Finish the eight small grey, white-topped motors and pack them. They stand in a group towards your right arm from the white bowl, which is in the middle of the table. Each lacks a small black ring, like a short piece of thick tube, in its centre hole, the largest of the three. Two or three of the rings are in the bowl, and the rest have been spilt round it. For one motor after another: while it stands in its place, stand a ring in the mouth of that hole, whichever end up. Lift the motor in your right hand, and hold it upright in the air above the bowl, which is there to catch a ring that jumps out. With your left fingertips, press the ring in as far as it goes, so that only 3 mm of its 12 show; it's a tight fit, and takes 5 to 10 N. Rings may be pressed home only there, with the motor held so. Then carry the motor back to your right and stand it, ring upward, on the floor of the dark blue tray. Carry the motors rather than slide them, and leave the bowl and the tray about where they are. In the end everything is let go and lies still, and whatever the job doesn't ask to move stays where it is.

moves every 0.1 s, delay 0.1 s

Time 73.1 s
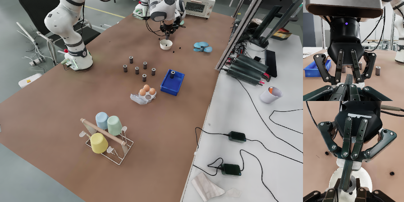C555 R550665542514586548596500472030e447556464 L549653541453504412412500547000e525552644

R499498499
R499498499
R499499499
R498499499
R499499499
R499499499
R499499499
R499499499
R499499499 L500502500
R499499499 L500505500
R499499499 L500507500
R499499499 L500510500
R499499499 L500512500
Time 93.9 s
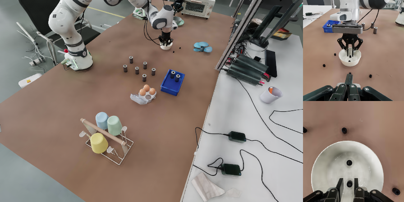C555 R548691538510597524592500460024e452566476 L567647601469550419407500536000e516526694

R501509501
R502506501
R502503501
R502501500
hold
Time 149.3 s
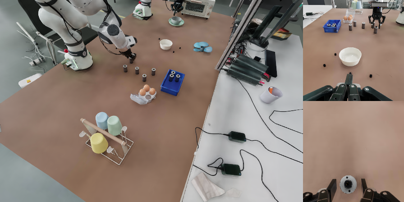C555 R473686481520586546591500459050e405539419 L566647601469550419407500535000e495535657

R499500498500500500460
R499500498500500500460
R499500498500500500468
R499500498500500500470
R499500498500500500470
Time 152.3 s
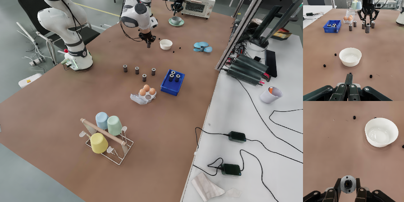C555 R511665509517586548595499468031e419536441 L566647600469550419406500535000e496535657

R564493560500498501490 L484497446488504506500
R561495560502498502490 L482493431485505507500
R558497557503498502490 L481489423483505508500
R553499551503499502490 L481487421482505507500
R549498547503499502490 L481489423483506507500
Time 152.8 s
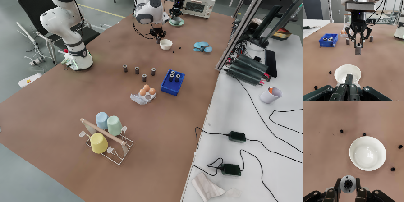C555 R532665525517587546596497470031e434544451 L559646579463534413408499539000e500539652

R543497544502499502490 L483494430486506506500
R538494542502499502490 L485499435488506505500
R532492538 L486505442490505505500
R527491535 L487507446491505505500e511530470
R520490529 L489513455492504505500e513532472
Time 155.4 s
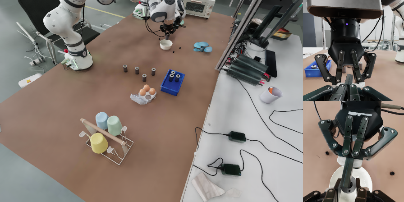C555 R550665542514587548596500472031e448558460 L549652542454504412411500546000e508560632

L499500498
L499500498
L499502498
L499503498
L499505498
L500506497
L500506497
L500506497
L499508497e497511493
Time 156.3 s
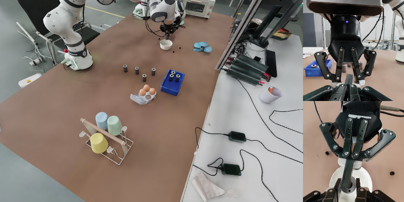C555 R550665542514587548596500472031e448558460 L549654542454504411411500546000e508561631

L499509498e497512492
L499511498
L498512498
L498513498
L498517498
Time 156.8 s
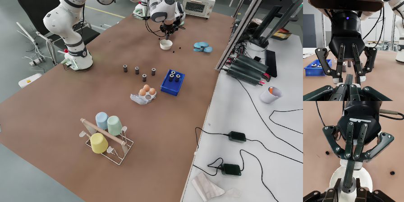C555 R550665542514587548596500472031e448558460 L549656542454502411411500546000e508564630

R500498501 L498521499
R500497501 L498524500
R501497502 L498527501e497520489
R501497502 L498529501503501499500e497522488
R501497502 L498532501504501499500
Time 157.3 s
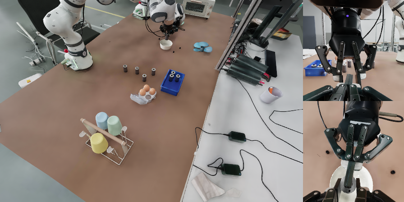C555 R550666542513587548596501472031e448558460 L549658541454499411411500546000e508567628

R501496502 L498535502505501498500
R502494502 L498533502505501498500
R502492502 L499535503505500498500
R503490502 L499536503506500498500
R503490503 L499538503506500498500e494523489
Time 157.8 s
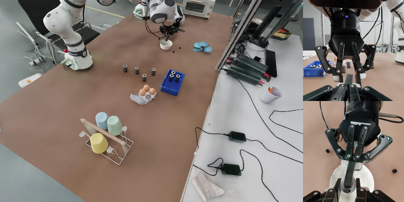C555 R549667541513587548596502472031e448558460 L549660541453498412412501547000e508570626

R503489503 L499540504506500498500e493525488
R503488503 L499543504507500498500
R503488503 L499546505508500497500
R503487504 L499545505509500497500
R504486504 L500543505509500497500
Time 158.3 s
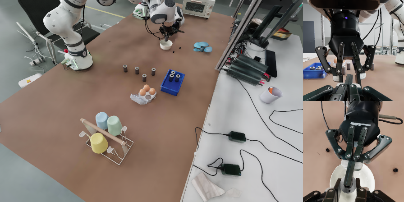C555 R549668541512587548596502472031e448559459 L549661541453495412412501547000e508573625

R504485504 L500543505510500497500
R504485504 L500543505510500496500e491519492
R504485504 L500543505510500496500
R504485504 L500543505510500496500
R504485504 L500543505510500496500
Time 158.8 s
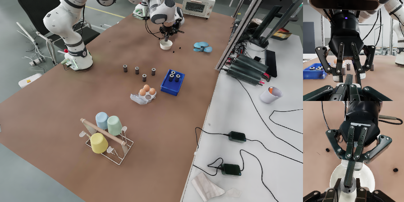C555 R549668541512587548596502472031e448559459 L549661541453494412412501547000e508574625

R504485504 L499543505511500496500
R503486504 L499543505511500496500
R502487504 L498544505511500496500
R502489504 L498546505512500496500
R501490504 L497548505512500496500
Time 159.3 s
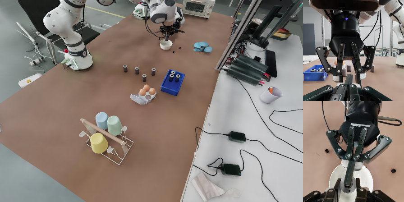C555 R550667541513587548596501472031e448558460 L549659541453493412412502547000e508574625

R501491504 L497548505512500496500
R501491504 L497548505512500496500
R501491504 L497539505512500496500
R501491504 L497529505512500496500
R501491504 L497520505513500496500
R500493504 L496512505513500497500
R498497504 L494506506513499498500
R497501504 L493501506513499498500
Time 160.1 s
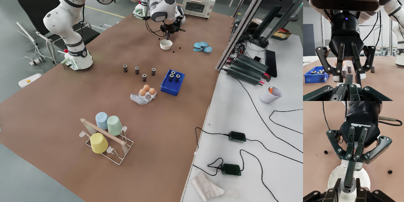C555 R551664541515587547596499472031e447557460 L551656541452494412412504548000e507572625

R495506503 L492494507513499499500
R495510501 L493486507512499499500
R496514486501501503490 L496483518514498498500
R496518473501501504490 L499481528515497498500
R497522449500502505490 L505485548517495497500
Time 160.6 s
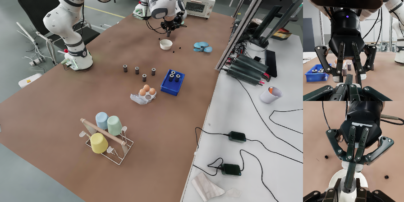C555 R553657543518586549596496472031e445555458 L551650544452504412412504548000e502564629

R497526430500502505490 L510489565518494497500
R494530413499501506490 L514491577519493497500
R490531405500501507490 L515492583519492497500e490449542
R488531403500501507490 L513493579517493497500e491452542
R486529404501501507490 L509493574515493498500
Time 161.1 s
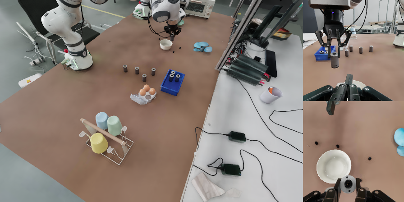C555 R558656519520586547595494470031e443554449 L559649567458527413410503544000e497554635

R486528407501501507490 L506493565513494498500
R486527410502501507490 L504495559512495498500
R487526411502502506490 L502497550511496498500
R489525413503502506490 L501499544510497499500
R491524413503501506490 L500500537508497499500
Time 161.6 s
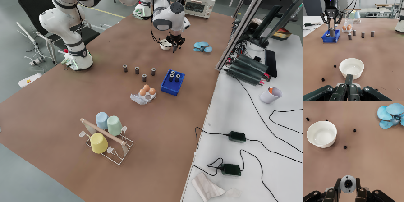C555 R561656483521587545594494467031e438553437 L566647590466543416408502538000e493546643

R493524414504501506490 L500500532507498500500
R495526416504501506490 L499501525506498500500
R497529419505501505490 L498501520506499500500
R499533426506501505490 L496502513505499501500
R500536431506501505490 L495502509504500501500e497490512
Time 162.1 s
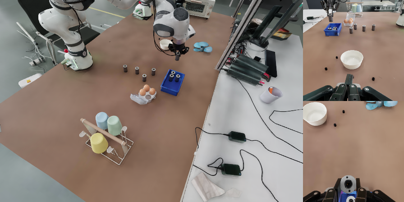C555 R561652450522588542593494464031e434553428 L568646599469548418407502536000e492545644

R501539439506501505490 L494503507503500501500
R501541443506500505490 L494502506503500501500
R499547452505500505490 L494502505503500501500
R498553458505499504490 L494501505
R495561472504499505490 L494501505
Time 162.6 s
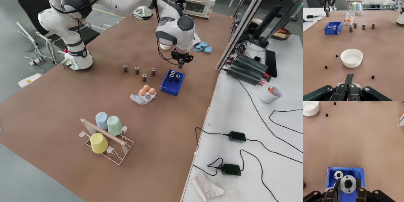C555 R564650429523587543592495461031e435559421 L568647600469549418407502536000e491545645

R493567483504499505490 L494501506
R491566491503498505490 L495501506
R490562494502498505490 L495501506
R491555494501498505490 L495501506
R491550494501499505490 L495501506
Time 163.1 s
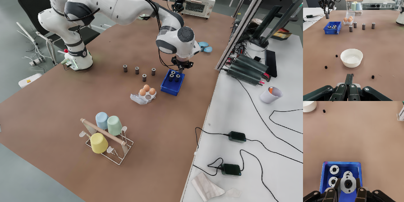C555 R565657425523586546592496461031e437565419 L568647600469549419407502536000e491545645

R491547494501499504490 L495501506
R491546494501499504490 L495499503
R491546494501499504490 L495498501
R490546494501498505490 L497497499499499503500
R490547494501498505490 L498497498499499503500
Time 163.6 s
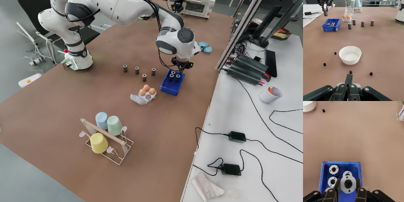C555 R565657425523586546592496461031e437565418 L567648601469552420407502537000e490544646

R490547494501498505490 L499497498499499503500
R490547495501498505490 L500497498
R489547495501498505490 L500497498
R489547495501498505490 L500497498
R489547495501498505490 L500497498
R489547495501498505490 L500497498
R489547495501498505490 L500497498
R490544496501499505490 L500498499
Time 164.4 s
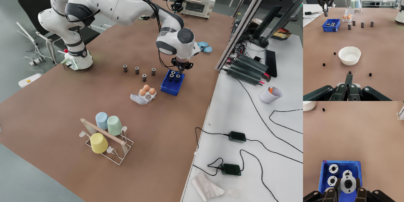C555 R565659424522586545592496462031e438566418 L566647601469551420407500536000e490543646

R494535498502499504490
R497522501
R498511501e504505502
R497507502
R496506502
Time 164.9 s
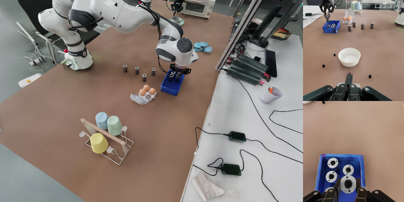C555 R564668422520587546593498462031e440570417 L566647601468550419407500536000e491542648

R495506504
R494506504
R493506504
R493506503
R495505503
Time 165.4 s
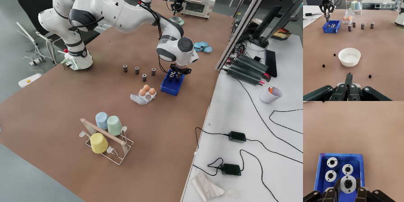C555 R564668422519587545593499463031e440570418 L566647601469550419407500536000e491542648

R496504504
R496503505
R496503505
R496503504
R496503504
R496503504
R496503504
R496503504
R497503504
R498502504
R499502503
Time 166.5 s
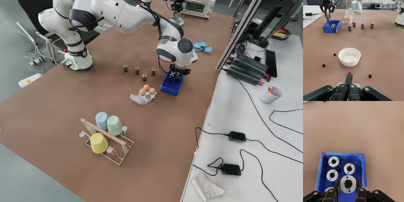C555 R563669422518587546593500463031e440571418 L566647601469550419407499536000e491542648

R499501503
R499501503
R499507503
R499513503
R501522504
R503529505
R504532504
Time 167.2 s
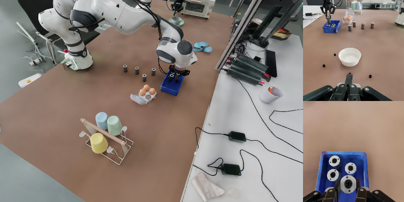C555 R562672423517587546593501463031e441572418 L566647601469550419407499536000e491542648

R505530503
R506524501
R506519500
R506514499
R506512498
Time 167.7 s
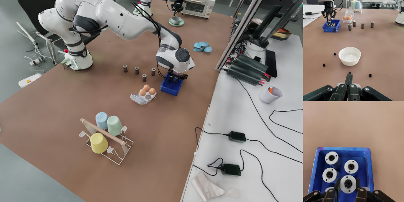C555 R562681424517587547593502463031e443576417 L567647601469550420407500536000e491542647

R506512498
R506512499
R506511499
R505509498
R504506497
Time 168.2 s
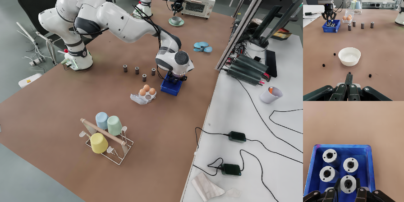C555 R562685424517586547593502463031e443578417 L566647601468550420407499536000e491542647

R504504497
R505503497
R505502498
R505502498
R504503499
R504503499
R504503499
R504503499
R504503499
R504503499
R504503499
R503502500
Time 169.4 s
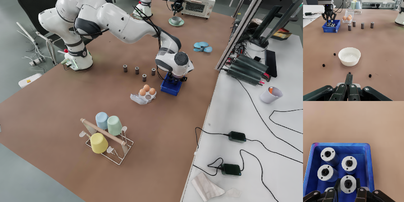C555 R562686423518586547593501463031e444579417 L566647601468550419407499536000e491542647

R502501500
R502501500
R502501500
R502501500
R502501500
R502501500
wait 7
R499501500499500500514
R499501500499500500508
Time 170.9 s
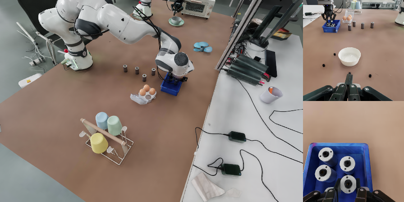C555 R563686423519586547593500462031e444579416 L566647601468550419407499536000e491542647

R499501500499500500508
R498500500
R497499500
R496498500
R496498500
